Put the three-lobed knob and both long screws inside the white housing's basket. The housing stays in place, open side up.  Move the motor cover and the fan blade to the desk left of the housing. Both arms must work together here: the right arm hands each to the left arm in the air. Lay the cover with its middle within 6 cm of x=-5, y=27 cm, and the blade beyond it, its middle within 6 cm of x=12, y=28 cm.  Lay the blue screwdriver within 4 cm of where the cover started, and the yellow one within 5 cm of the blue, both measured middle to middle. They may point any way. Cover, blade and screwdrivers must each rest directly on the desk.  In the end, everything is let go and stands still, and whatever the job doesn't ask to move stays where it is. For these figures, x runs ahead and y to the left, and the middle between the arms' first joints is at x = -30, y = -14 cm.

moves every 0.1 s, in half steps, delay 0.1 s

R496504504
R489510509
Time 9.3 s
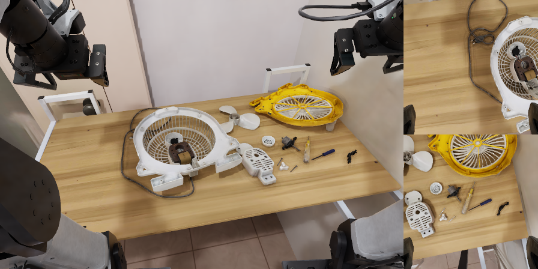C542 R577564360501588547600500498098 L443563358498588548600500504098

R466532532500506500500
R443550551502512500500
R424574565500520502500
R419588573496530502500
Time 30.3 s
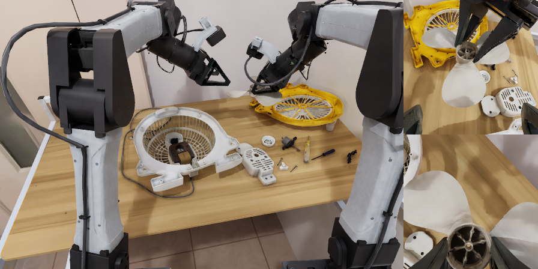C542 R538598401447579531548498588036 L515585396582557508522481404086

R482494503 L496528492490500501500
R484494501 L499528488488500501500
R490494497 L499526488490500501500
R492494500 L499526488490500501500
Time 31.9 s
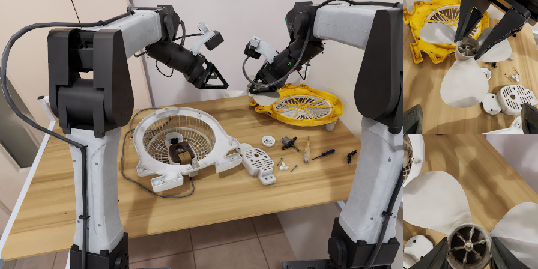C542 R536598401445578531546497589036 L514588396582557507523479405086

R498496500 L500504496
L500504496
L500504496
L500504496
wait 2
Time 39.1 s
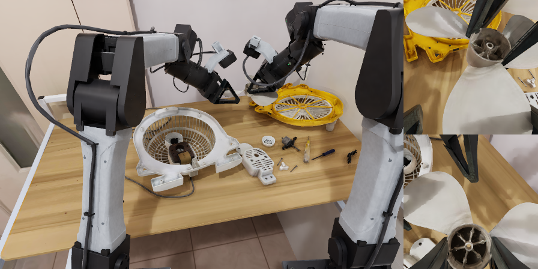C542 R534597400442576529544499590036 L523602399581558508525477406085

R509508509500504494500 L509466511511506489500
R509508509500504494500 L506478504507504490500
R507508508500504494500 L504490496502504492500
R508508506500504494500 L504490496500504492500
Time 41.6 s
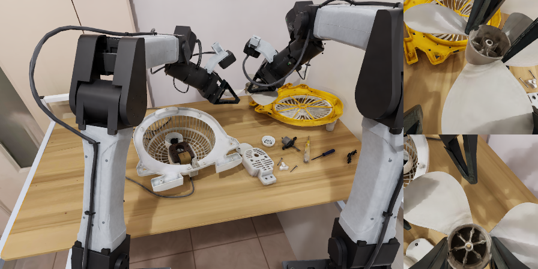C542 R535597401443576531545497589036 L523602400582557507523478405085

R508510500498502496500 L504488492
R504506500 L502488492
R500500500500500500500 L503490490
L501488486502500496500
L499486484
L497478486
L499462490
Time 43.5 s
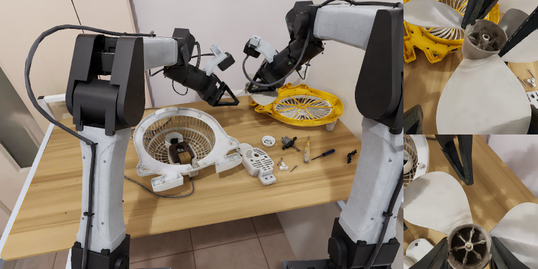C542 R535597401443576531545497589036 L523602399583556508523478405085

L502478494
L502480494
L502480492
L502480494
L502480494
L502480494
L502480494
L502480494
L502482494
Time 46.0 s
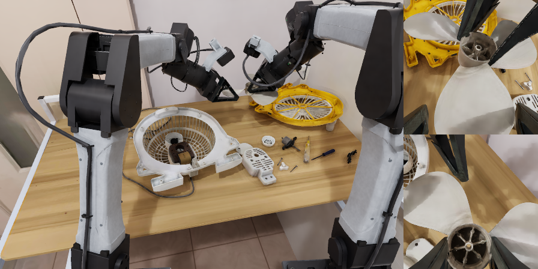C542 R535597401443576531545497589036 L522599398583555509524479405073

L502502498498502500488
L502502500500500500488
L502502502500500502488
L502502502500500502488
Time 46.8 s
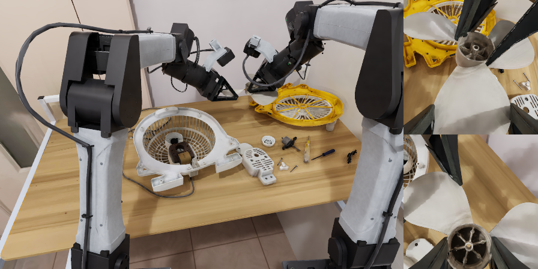C542 R535597401443576531545497589036 L523599398583555508524478405062

L502502502
L502502502
L502502502
L502502502
L502502502
L500502504
L500502504
L500502504
L500502504
L500502504
L500502504
R500500500500500500519 L500502504
R500500500500500500519 L500502504
R500500500500500500511 L502502504
hold
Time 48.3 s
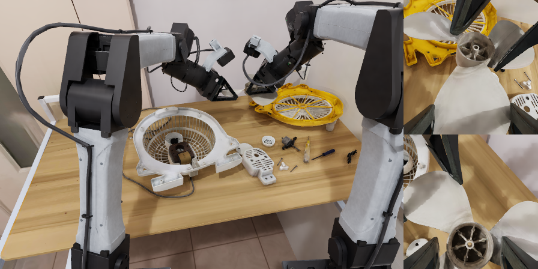C542 R535597401443576531545497589054 L522599398583556509525479405062

hold
hold
R516460497508500502500
R533420492516498505500
R543396487518498505500
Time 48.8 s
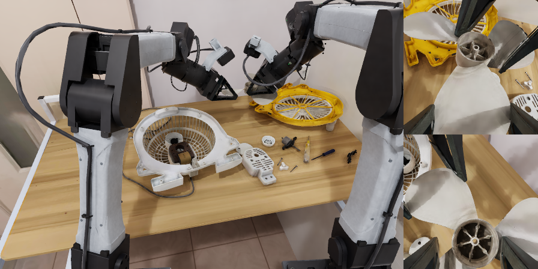C542 R535596399443577529545499590054 L522599398583556509525479405062

R551388489520498503500
R539428480512500503500
R530472476504502502500
R508510470500510500500 L484484495504500498500
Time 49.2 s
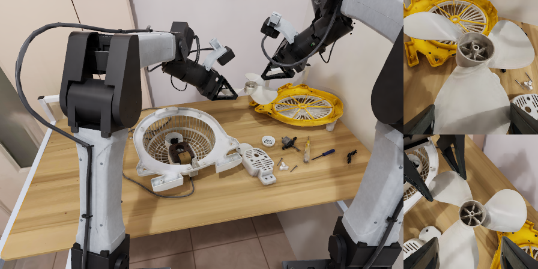C542 R543581395442574534546494589054 L522599398583556509525479405062

R490536463498518498500 L469462490508498496500
R491550453496526498500 L425468477504492496500
R494556441490530499500 L382476465500486498500
R502560438488534501500 L350480461502480498500
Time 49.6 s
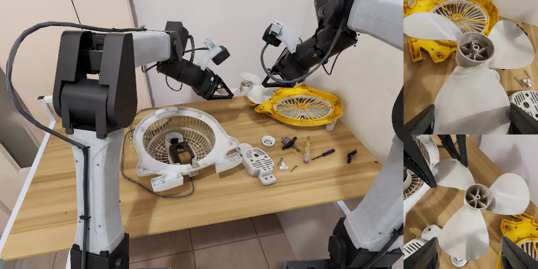C542 R542585389445572541552491585054 L516598397582556511528478407062

R506560440488536501500 L342486462506480498500
R506562440488538501500 L344490458506482498500
R506562442488538501500 L346492458508484498500
R506564442488538501506 L346496470510486499500
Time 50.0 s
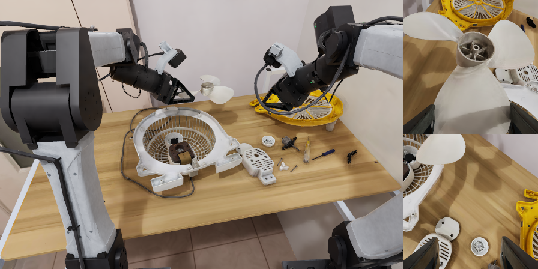C542 R542593377451572549565492575054 L485597393579557524544475414062

R508564442488540503506 L345502480510486501500
R510564442488540503500 L345498480514486501500
R509564444490540501500 L345496482516488501500
R509564444490540501500 L341504478512488505500
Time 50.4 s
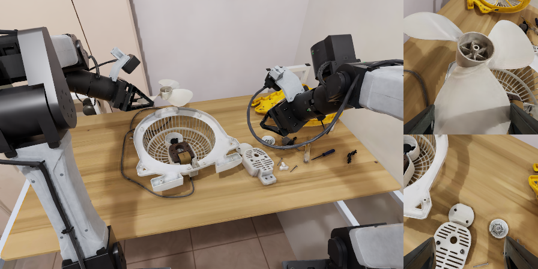C542 R541601366458572555576495564059 L457597389575557533555473421062

R511564445490542501500 L337514476511488511500
R513562447490542501500 L337530476511488511500
R515562447492544502500 L337544476509488511500
R519564447488542499500 L339580474507488508500
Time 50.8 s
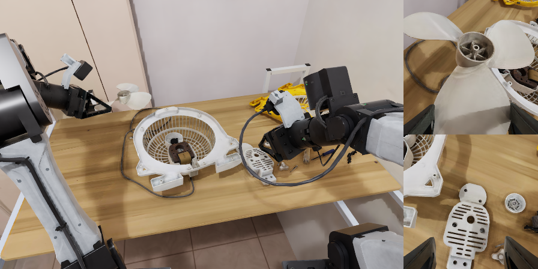C542 R540608356464573559584498554059 L433598385571557542564474427062

R523566445486542497500 L341606472506488506500
R522554461488536497500 L354618469504488506500
R522544473490530495500 L366616470504488504500
R518522497496524498500 L395590482505492508500
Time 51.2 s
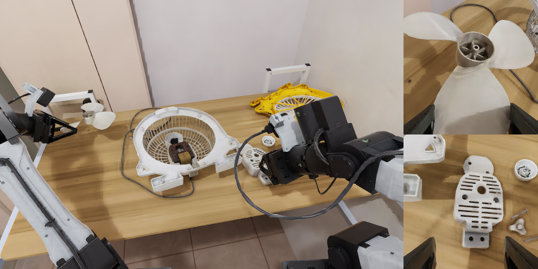C542 R540615347471575560590501543059 L406615382565557550572475435062

R513512509502518498500 L418568491509496513500
R511520509496512496500 L458530501511500509500
R510530503490508493500 L484506505512500503500
R510532499491506491500 L494500504508500500500
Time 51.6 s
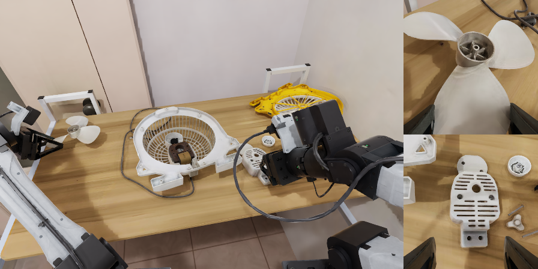C542 R541616347474574562593501537059 L394624380561558555575480437062

R510526501492506494500 L498500502506500498500
R510520501494506494500 L504508496504500496500
R508518500496506496500 L511516491500500494500
R508518500496506496500 L511518491500500492500
R508518500496506496500 L511516491500500492500
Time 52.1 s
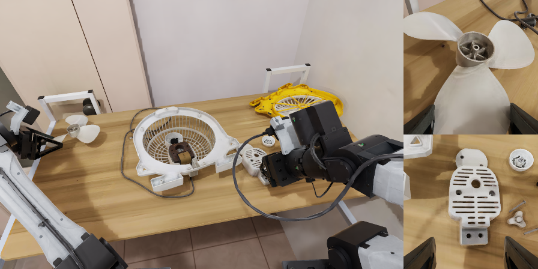C542 R541618347475576560593501537059 L394624381561557555575480437062

R508518500496506494500 L508516493500500494500
R508518500496506494500 L508516493
R510516503496506494500 L508516493
R510516503496506496500 L509516491500500494500
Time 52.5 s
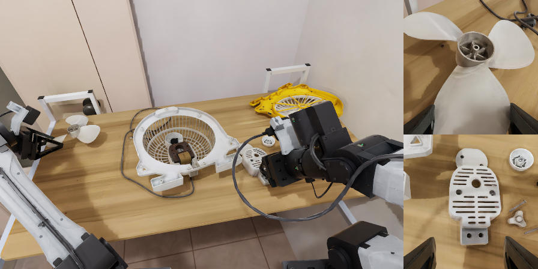C542 R541618347475576560593501537059 L394624381561557555575480437062

R510516503496506496500 L509516491500500494500
R510516503496504496500 L509516491500500494500
R510518501496504496500 L509516491500500494500
R508516500496504496500 L509516491500500494500
R508518500496504496500 L504510494
R508516502496504496500 L502506496
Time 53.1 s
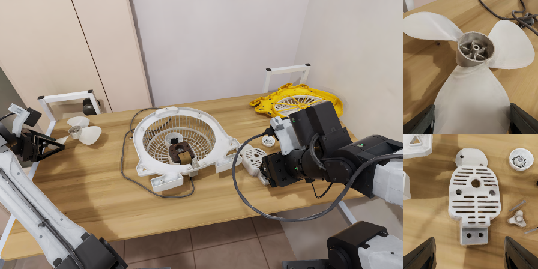C542 R541618347475576560593501537059 L395625380562556555575478437062

R508516500496504496500 L500504498
R508516500496504496500 L500504498
R508516500496504496500 L500504498
R508516502496504496500 L500504498
R508516502496504496500 L500504498
R508514500496504496500 L500504498
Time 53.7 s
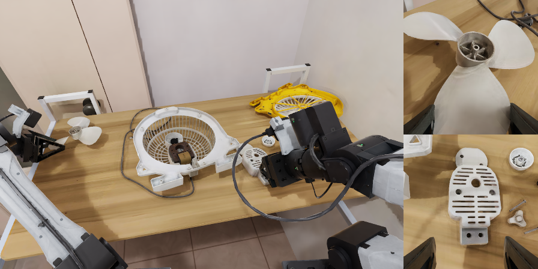C542 R541618347475576560593501537059 L395625380563555555575478437062

R506514500496504496500
R506514500496504496500 L500504498
R508514500496504496500
R510512503498504496500 L500504498
R508512502498504496500
R508512500498504496500 L500504498
R508512500498504496500
R508512502498504496500
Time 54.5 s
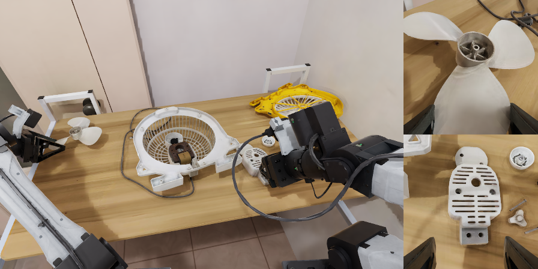C542 R541618347476576560593501537059 L395626379563555555575477437062

R508512502498504496500
R508510502498504496500
R510512503498504496500
R508510502498506496500
R508512500496504496500
R508512502498504496500
R508512502498504496500
R515516509496508496500 L503480512495504510500
R521520517496512496500 L507460524491506519500
R509538517496506496500 L511494517481506517500
R493554510496500496500 L517528509471504510500
R496568500494498494500 L514534503476502507500
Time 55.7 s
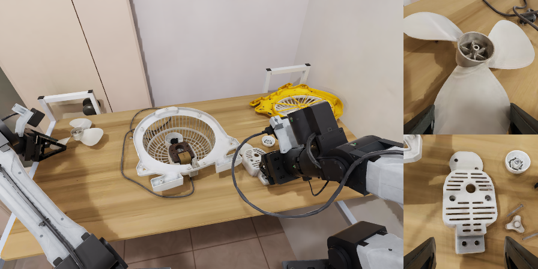C542 R541620350476575561594501535059 L396627380562559551574477437062

R502572494492500494500 L508536498480500505500
R506564492494502494500 L495534490484496503500
R506558492494502496500 L483530481488492501500
R506546492494502496500 L489514489496496500500
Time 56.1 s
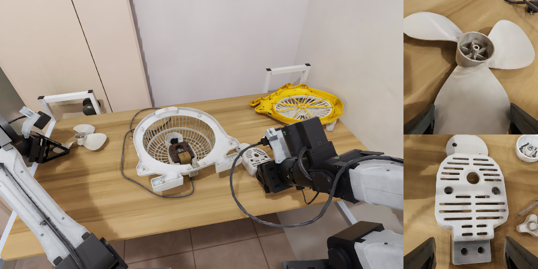C542 R541629351476576561594501535060 L396631380561563548575475439062

R506540492494502496500 L494502496502498500500
R506528494496502496500 L496502498
R506522494496502496500
R506516496496502496500
